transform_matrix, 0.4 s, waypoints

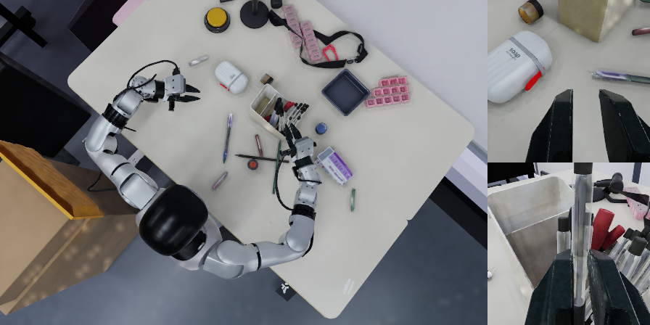R 398 -43 128, 51 85 -12, 85 -52 -8, 8. L 299 226 133, 55 -66 -51, -77 -64 1, 16. Camera 138 -98 1328, 8 8 -99, 63 -77 -1
right matrix: 0.129 0.853 0.506 0.398 0.061 -0.516 0.855 -0.043 0.990 -0.080 -0.118 0.128; gripper: 0.008
left matrix: 0.331 -0.768 0.548 0.299 -0.388 -0.640 -0.663 0.226 0.860 0.007 -0.510 0.133; gripper: 0.016

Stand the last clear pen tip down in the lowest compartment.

right matrix: 0.128 0.862 0.491 0.394 0.077 -0.502 0.861 -0.044 0.989 -0.072 -0.131 0.110; gripper: 0.000
left matrix: 0.330 -0.768 0.549 0.300 -0.388 -0.641 -0.663 0.226 0.861 0.005 -0.509 0.133
